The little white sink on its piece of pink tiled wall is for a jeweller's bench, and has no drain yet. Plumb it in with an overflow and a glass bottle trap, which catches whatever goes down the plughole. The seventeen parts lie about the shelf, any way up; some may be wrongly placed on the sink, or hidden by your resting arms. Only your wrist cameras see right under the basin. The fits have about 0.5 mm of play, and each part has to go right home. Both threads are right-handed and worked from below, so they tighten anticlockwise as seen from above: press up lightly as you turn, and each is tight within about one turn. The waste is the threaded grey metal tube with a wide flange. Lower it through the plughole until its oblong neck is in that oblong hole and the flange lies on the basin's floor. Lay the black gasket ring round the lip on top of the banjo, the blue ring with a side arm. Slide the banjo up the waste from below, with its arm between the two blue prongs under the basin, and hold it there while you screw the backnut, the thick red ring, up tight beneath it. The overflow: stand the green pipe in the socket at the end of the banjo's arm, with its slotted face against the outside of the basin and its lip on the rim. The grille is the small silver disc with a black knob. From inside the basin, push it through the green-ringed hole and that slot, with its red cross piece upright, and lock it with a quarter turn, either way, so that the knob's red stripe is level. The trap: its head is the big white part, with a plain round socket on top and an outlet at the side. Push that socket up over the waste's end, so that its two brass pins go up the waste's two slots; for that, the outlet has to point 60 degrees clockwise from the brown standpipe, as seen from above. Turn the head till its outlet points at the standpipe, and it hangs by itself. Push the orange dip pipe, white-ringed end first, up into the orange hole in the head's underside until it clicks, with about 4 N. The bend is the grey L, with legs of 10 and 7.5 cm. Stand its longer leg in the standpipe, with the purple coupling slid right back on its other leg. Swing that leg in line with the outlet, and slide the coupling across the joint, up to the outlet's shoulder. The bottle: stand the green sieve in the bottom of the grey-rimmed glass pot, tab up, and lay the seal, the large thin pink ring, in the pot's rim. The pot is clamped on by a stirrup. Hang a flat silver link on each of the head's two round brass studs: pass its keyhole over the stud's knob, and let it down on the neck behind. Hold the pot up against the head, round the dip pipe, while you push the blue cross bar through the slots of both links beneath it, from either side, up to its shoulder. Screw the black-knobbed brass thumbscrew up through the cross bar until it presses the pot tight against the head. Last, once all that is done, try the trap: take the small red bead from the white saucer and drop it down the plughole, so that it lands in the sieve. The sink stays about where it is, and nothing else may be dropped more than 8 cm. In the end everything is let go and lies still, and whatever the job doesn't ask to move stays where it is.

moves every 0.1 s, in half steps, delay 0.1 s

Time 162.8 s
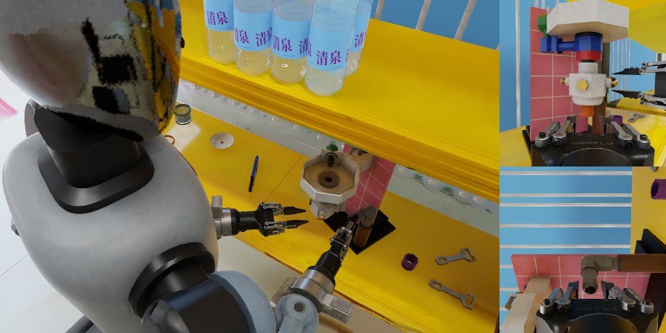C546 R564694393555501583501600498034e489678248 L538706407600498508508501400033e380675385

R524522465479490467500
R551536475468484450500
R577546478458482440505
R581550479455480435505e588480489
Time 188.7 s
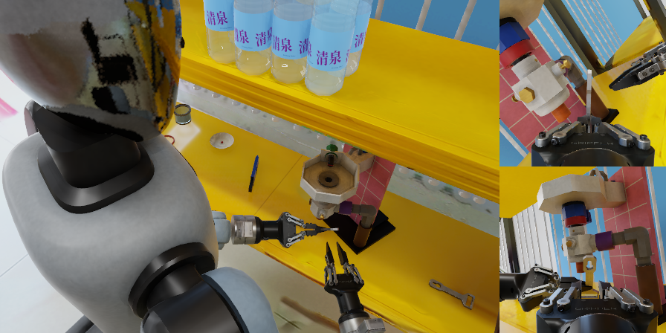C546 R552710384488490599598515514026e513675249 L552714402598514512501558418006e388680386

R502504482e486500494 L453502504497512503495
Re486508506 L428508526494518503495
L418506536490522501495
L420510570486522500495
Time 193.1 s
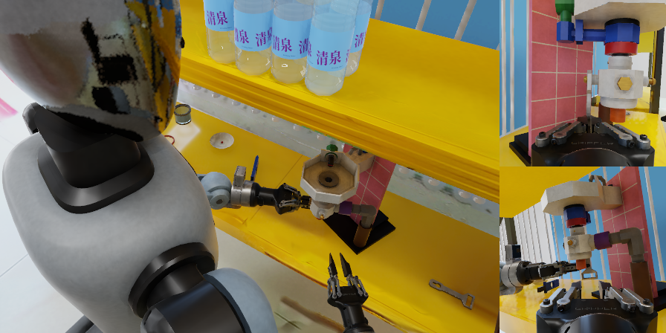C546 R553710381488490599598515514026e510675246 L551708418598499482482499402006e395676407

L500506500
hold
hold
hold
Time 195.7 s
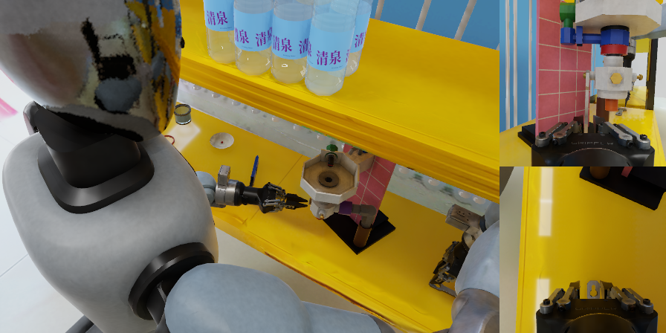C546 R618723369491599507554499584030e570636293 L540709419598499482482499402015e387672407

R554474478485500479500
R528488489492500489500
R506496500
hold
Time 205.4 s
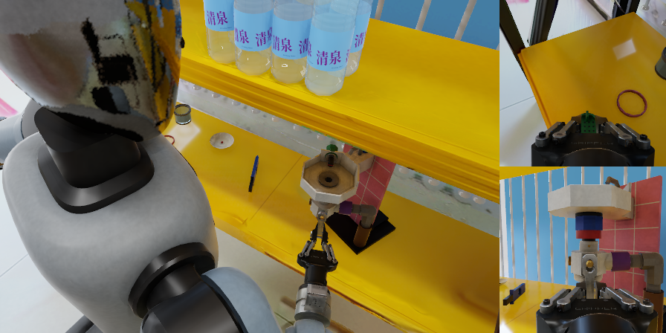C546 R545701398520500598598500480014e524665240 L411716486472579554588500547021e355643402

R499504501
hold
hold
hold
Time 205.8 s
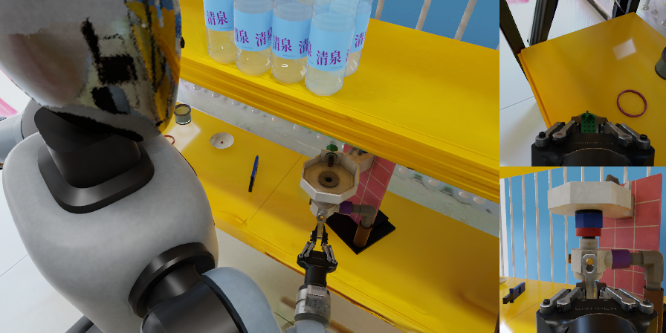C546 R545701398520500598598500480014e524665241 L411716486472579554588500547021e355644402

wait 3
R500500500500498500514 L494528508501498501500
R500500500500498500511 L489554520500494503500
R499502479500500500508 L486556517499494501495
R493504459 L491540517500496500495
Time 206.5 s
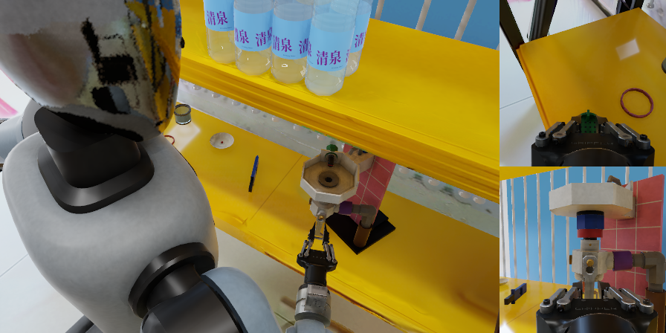C546 R544701397519499598598500481024e524664239 L409724489470579553587500549020e356645404

R488504445 L494526508500498500491e503490520
R486500443 L496516507500500500493e498482521
R492500463 L497506506501502501495
R497500489e486496489 L497504500499500501488
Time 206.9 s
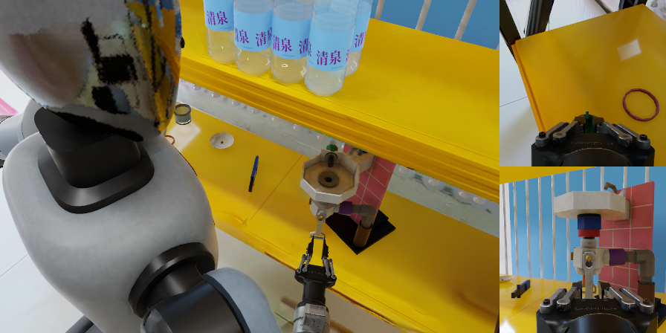C546 R542702387519500598598500481024e523660234 L409728491469579553587500550011e357644406

Re487504496 L499500499499500501489
L500498500500500500495
hold
hold
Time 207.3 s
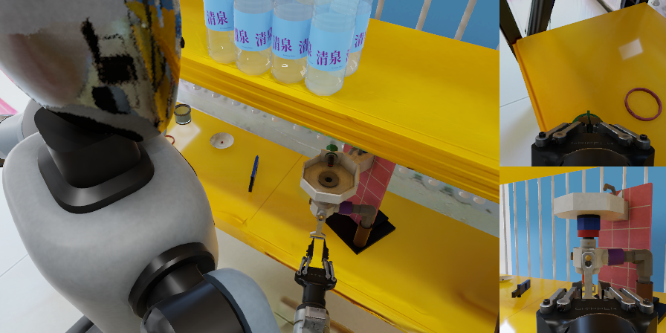C546 R542701387519499598598500481024e522659233 L408728490469579553587501550004e357643407

hold
L501482501
L500468503
L501472504e491470517
L501476501e491466520
L500476500
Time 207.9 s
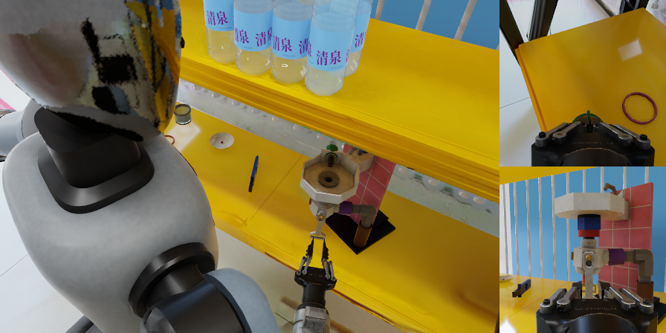C546 R542701387519499598598500481024e522659233 L408723491469579553587500550004e356641408

L500478500
L500482500
Re489504497 L500486500e494468520
Re486504497 L501488499e494462525
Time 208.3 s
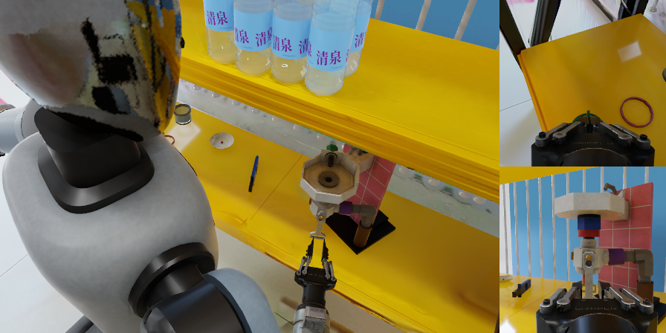C546 R542701387519499598598500481024e522660233 L408719490469579552586500550004e355637410

L499484501
L499488499
L500490500
L501494499e498474516
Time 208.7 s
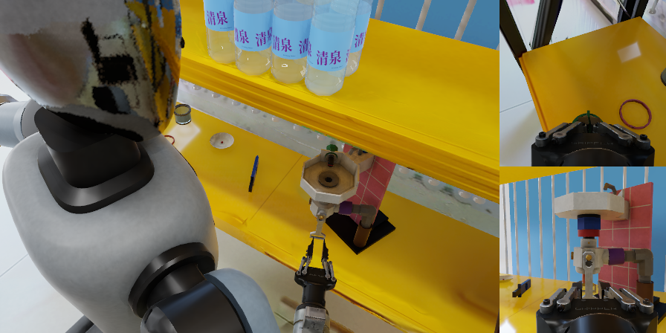C546 R542701387519499598598501481024e521660232 L408717490469579553587500550004e354633412

Le500476517
hold
hold
hold
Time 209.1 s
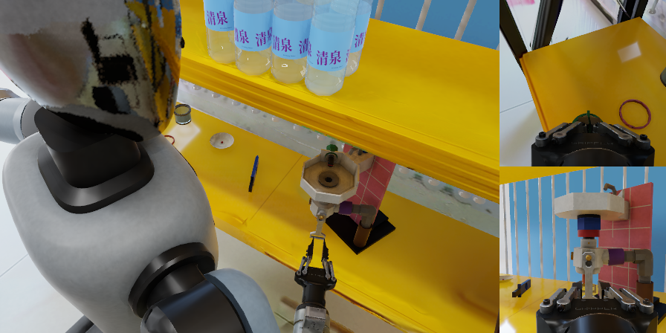C546 R542701387519499598598500481024e520660232 L408717490469579553587501550004e356631416

hold
L523506511500502500497
L544512522499504499497
L569516533497506497497
L586520539496508496497e557482587
L604512549497510494497e569492584
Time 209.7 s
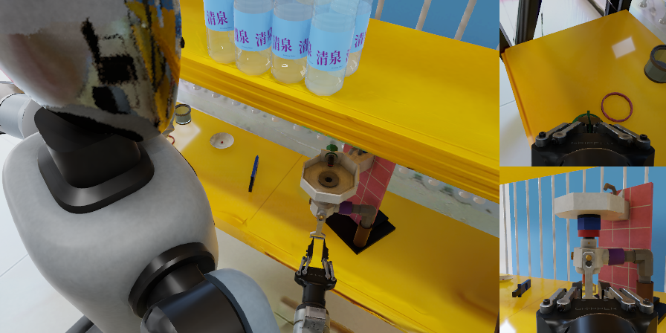C546 R542701387519499598598500481024e520660232 L422720495474582552589499546004e363632424

L609504556499510496497
L613496560497512494497
L614488564497512494497
L593472580500512497497
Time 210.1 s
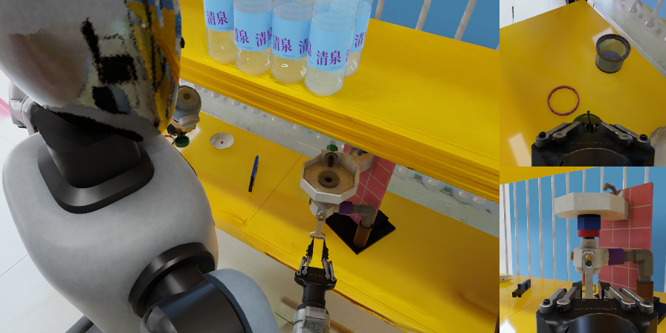C546 R542701387519499598598500481024e520660232 L445720506481583552593498538004e376637435

L571464590501514499497e559508537
L520464603504514501497e528474534
L479468610506512503497
L443482599506508506497
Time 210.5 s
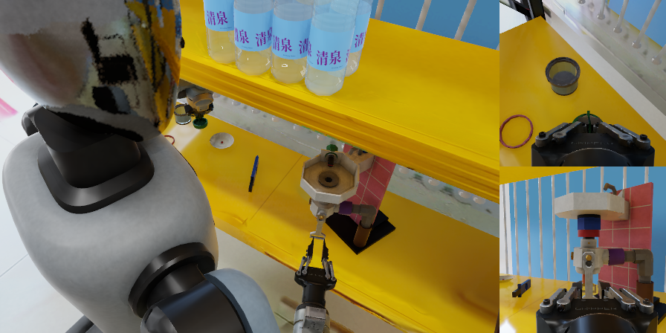C546 R542701387519499598598500481024e520660232 L452713526487582556596497526004e384639440

L430494586504506507497
L429502567504504507497
L433506558504502504497
L446508542501502504497
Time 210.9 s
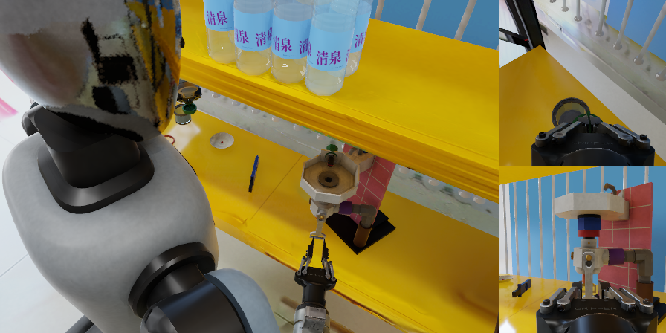C546 R542701387519499598598500481024e520660232 L441713540488580559598499521004e382633442

L455506534501502504497
L476504518
L484502507
L494502500
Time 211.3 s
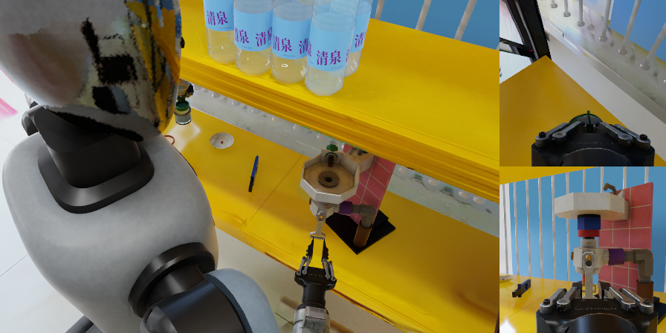C546 R542701387519499598598500481024e520660232 L436713545487579560598500520004e380631442

L494502500
L496500501
L496500501
hold
hold
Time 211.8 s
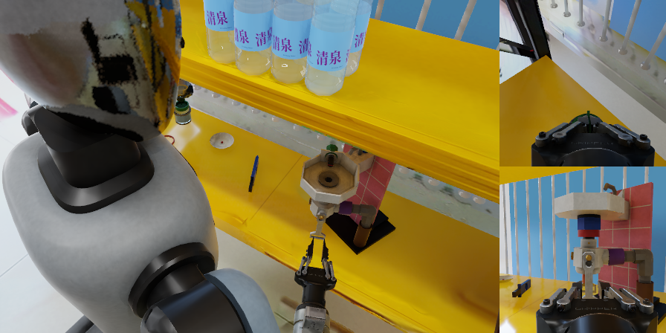C546 R542701387519499598598500481024e520660232 L435713545487579560598501520004e380631442

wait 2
L500506500503500500497
L500512500
L501518496
L501518496
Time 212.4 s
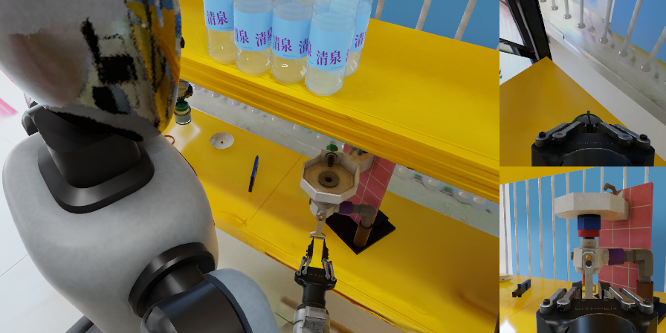C546 R542701387519499598598500481024e520660232 L435715545487578561598500520004e380632441

L501518499
L501520499
L501526499
L501528499
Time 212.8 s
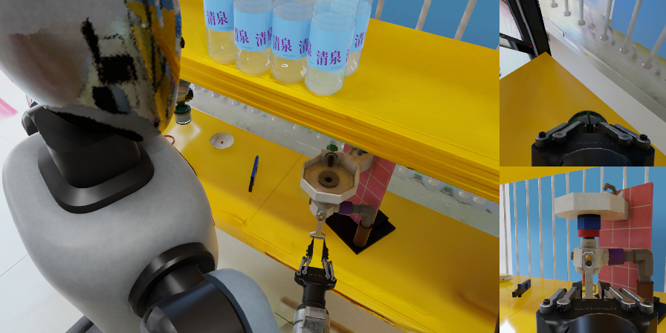C546 R542701387519499598598500481024e520660232 L435719545487578561598501520004e381634441

L501522499
L501518499
L503516500
L501516499
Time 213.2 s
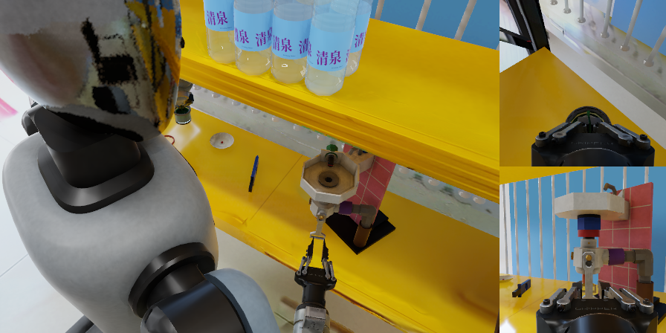C546 R542701387519499598598500481024e520660232 L435723545487578561598501520004e382636441

L503514500
L503510500
L503512500
L503512500501500499497
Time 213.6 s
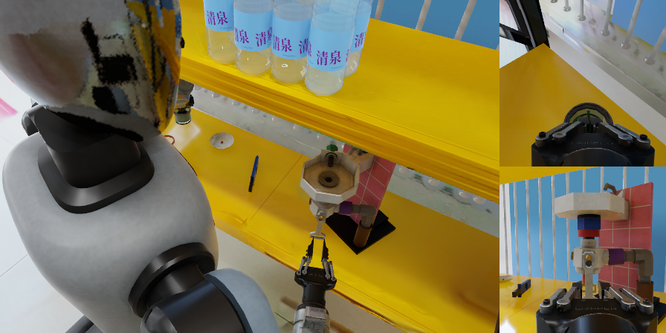C546 R542701387519499598598500481024e520660232 L435725545487578561598501520004e383637440

L501510499
L500506497
L501504499
hold
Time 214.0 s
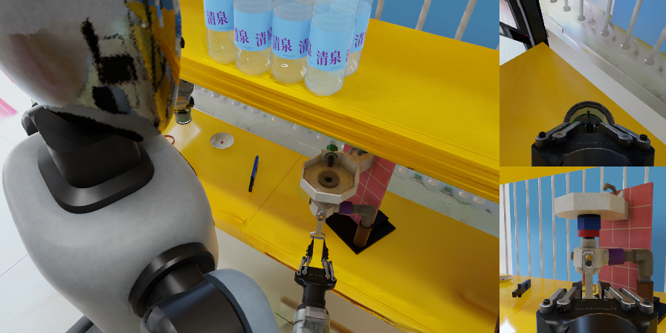C546 R542701387519499598598500481024e520660232 L435726545487578561598500521004e383638440

L503502497
hold
hold
L501500499500500500514
L501500499500500500508
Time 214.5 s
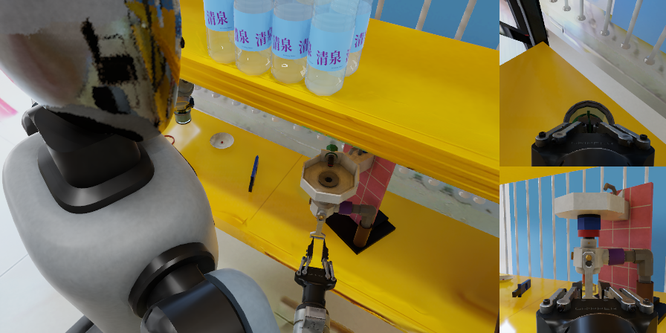C546 R542701387519499598598500481024e520660232 L435726545487578561598500521005e383638440

L501500499500500500505
hold
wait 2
L501478493
L504456487
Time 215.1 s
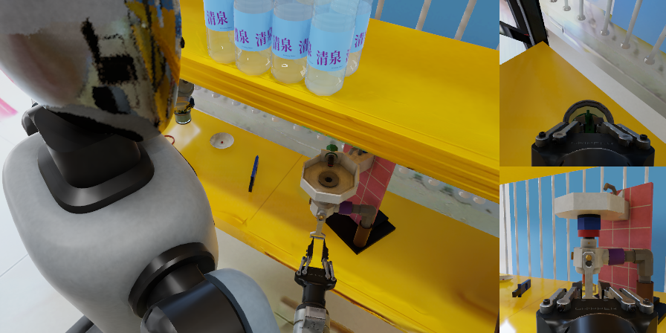C546 R542701387519499598598500481024e520660232 L435725543487579560598500521011e382636440

L510440479504500499500
L516440468507500496500
L532452444514500489500
L542456428524496482500
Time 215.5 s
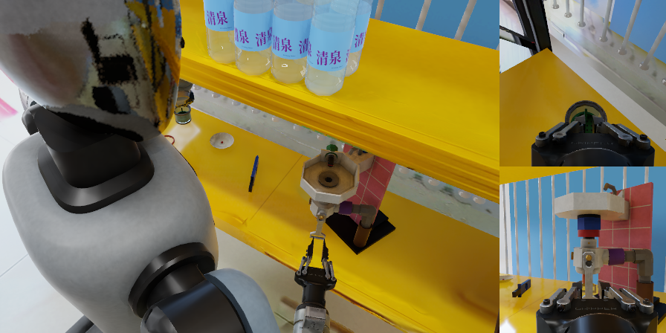C546 R542701387519499598598500481024e520660232 L438713538489575566597494523011e377630440

L547466408533494476500
L549468401537492472500
L525492411540492472519
L501512426541492473519e471584433
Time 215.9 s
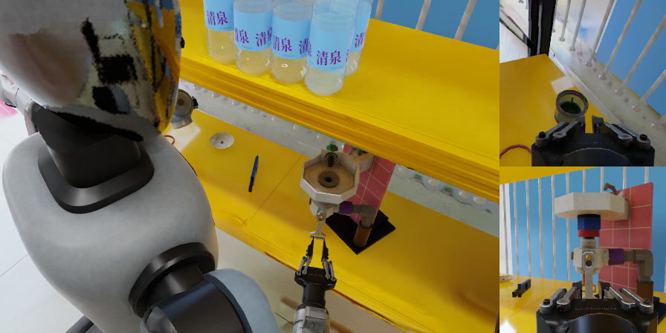C546 R542701387519499598598500481024e520660232 L446705522497553585591467524016e370627435

L455552449520498492540e464570429
L421572474501500507536
L414552489486508525540
L421548474469514537524e469434500
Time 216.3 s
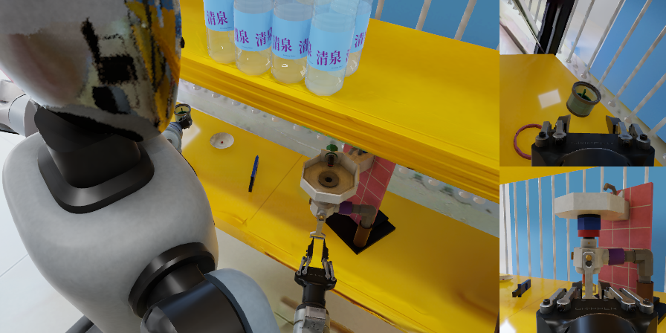C546 R542701387519499598598500481024e520660232 L434718514496551586593469522065e364631427

L451516467467518535513e479434504
L464508454467514529500
L482498459476512524500
L490496465481508518500
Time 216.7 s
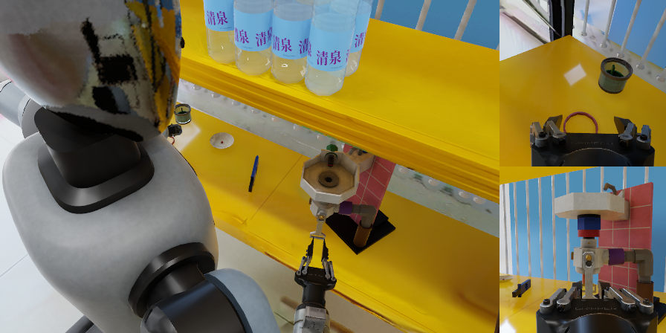C546 R542701387519499598598500481024e520660232 L426720506492567574599495516077e361620429

L496498479490504510500
L501496499
hold
hold
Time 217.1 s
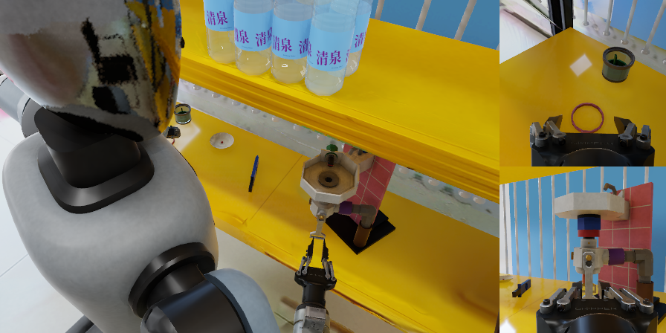C546 R542701387519499598598500481024e520660232 L425720503490570570599500514077e362617431

L498524516
L496548530499502501500
L491546531499502501495
L493536524500500500495
L497524514500500500491
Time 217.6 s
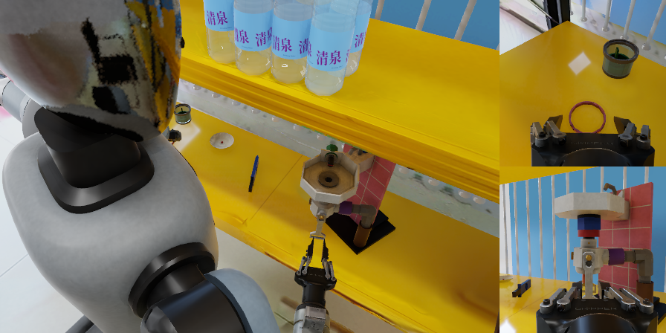C546 R542701387519499598598500481024e520660232 L425729508491571570599500513074e364620432

L499516510500500500493
L500506508500500500483
L499502504500500500486
L500500503500500500491
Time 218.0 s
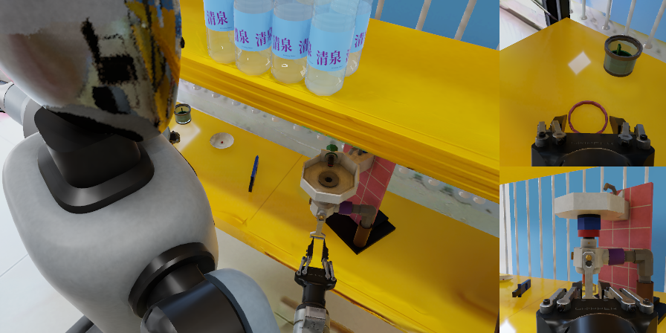C546 R542701387519499598598500481024e520660232 L425731509491571570599500513059e364623431

hold
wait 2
L500484500500500500506
L500466500
L503442503
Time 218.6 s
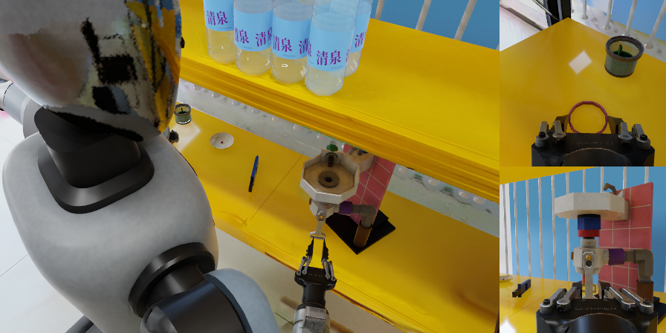C546 R542701387519499598598500481024e520660232 L424728509490571570599500513059e364620432

L503434500
L504458499e487482490
L501488496e490504490
hold
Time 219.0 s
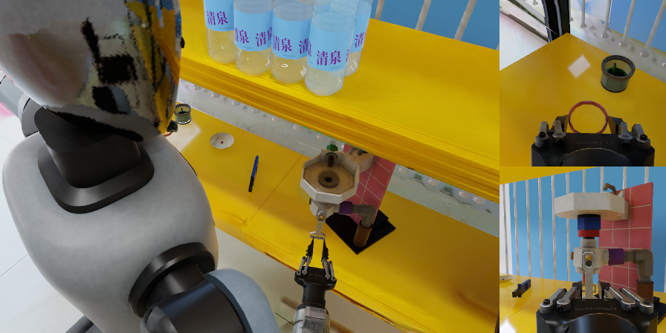C546 R542701387519499598598500481024e520660232 L424720509491571570599501513059e363613432

hold
hold
L487494487510494493500
L472492474518486487500
L482488465526480480500
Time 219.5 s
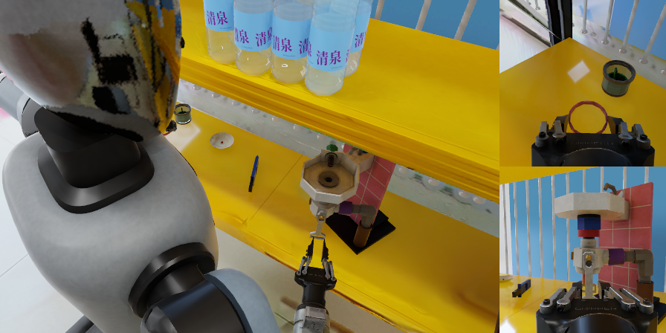C546 R542701387519499598598500481024e520660232 L422718508490566575598495518059e361618429

L509472475533478476500e488568459
L557466500527482479500e511600475
L593468526519486482500
L607464569507496493500
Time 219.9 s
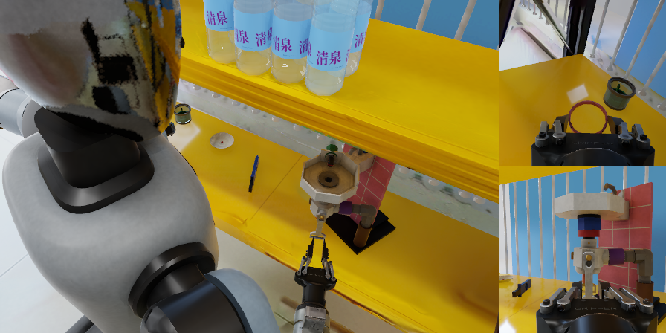C546 R542701387519499598598500481024e520660232 L430711508487551585593477527059e362631424

L597478587494502503500e569582525
L559490608483508511500e558546530
L526508615473512515500
L482512610474512517500
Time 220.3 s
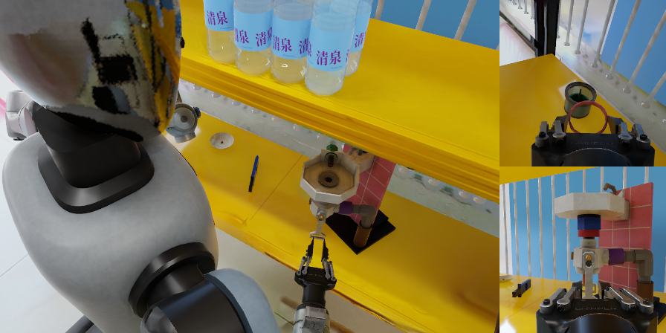C546 R542701387519499598598500481024e520660232 L444711526489561578597488523059e372641430

L458518594476512515500
L451522565480510514500
L459514546486506511500
L477510520491502506500
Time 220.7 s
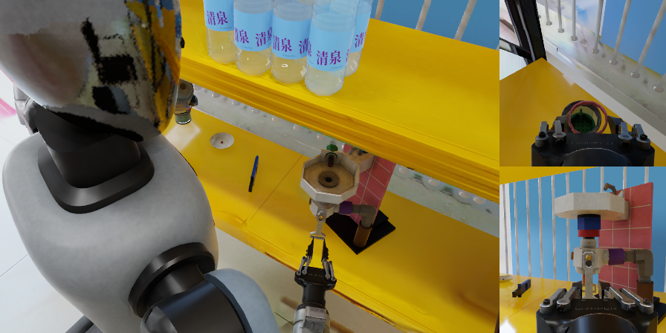C546 R542701387519499598598500481024e520660232 L438715539489572569599500515059e376637435

L490502510
hold
hold
hold
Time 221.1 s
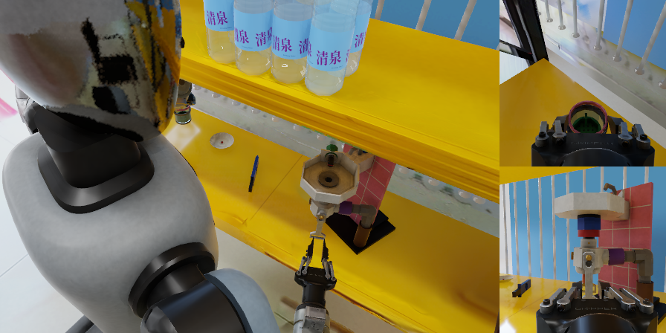C546 R542701387519499598598500481024e520660232 L436715541489572568599501516059e376637436

hold
L499506499
L499510499501500499500
L499512499
L497514497
L499510499
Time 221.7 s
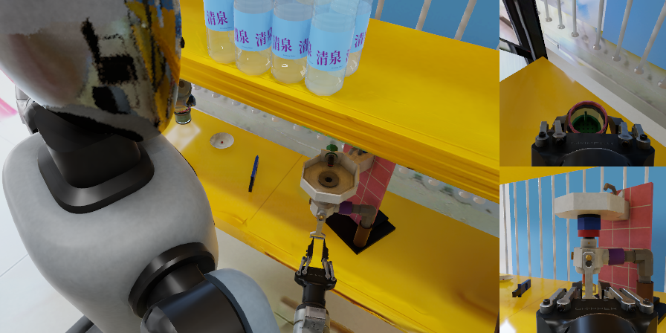C546 R542701387519499598598500481024e520660232 L436717540489572568599500515059e376637436

L497508500
L499504501
hold
hold
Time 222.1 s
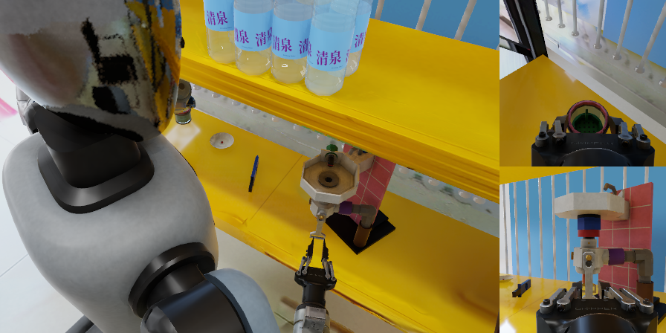C546 R542701387519499598598500481024e521659232 L436718540489572569599500515059e376638436

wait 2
R489484486497498506500 L500502500500502500514
R478468472494494511500 L500502500500502500509
R459446470490488518500 L499484493501500501505
R445430476487484527500 L502466487
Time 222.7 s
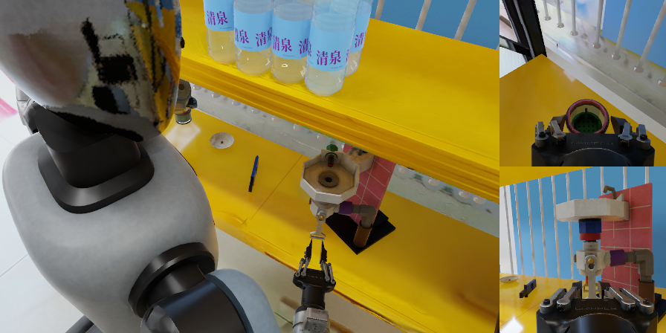C546 R539697382516506599598508484024e523653228 L436718540489572568599501515068e376636436

R432426514481484532500 L509450483
R428436549477486534500e511500506 L507446479
R437452587481492527500e490570547 L507466487
R453478609483496520500 L507488496
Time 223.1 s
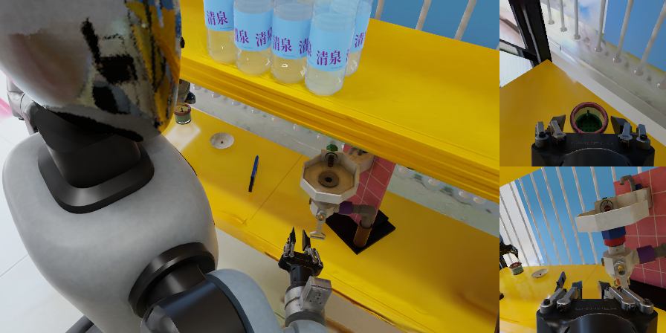C546 R525688390504526597595529489024e527652230 L437710536489572569599501515068e373632436

R460502616483498514500
R465518616483498506500
R465534613483500503500e483594637
R467542611484500498500e485574638
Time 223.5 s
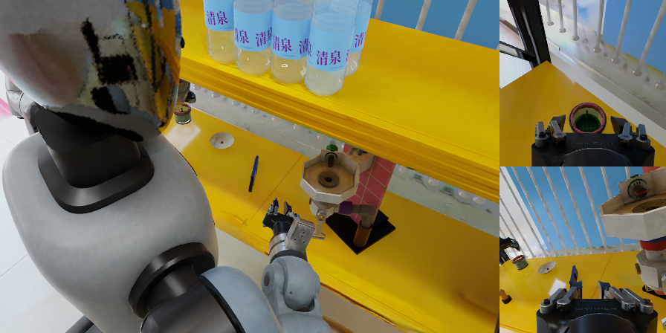C546 R517692413501539592593533485024e524672253 L437710536489572569599501515068e373631436

R464554606483498491500
R464562600482498487500
R457568590485498482500
R454572582486496477500e515506609
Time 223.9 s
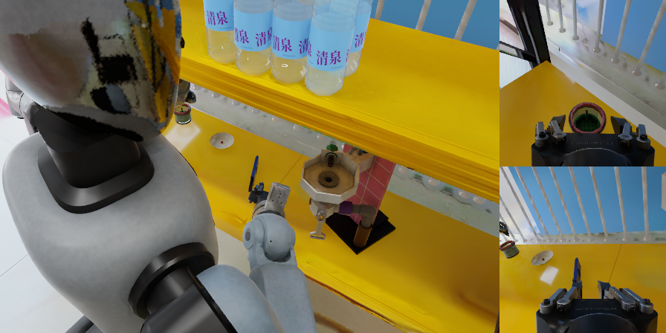C546 R509702434504548588596523483024e521682279 L437710536489572569599501515068e373631436

R453574560486496474500e523496592
R463562548487496470500
R467550529490496476500
R476540518494498480500
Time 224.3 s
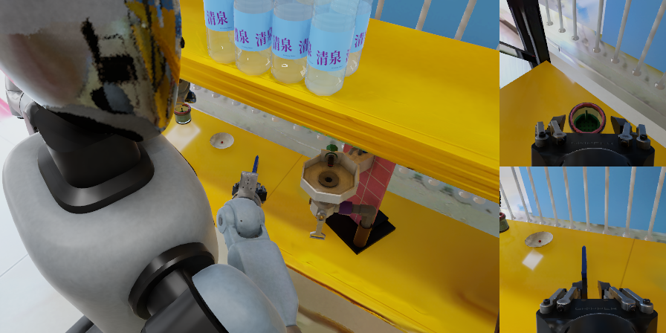C546 R500714445511554584599504484024e522683295 L437710536489572569599500515068e373631436

R491524506496500487500e520490526
R496510501e524488516
R508498503
R504502499
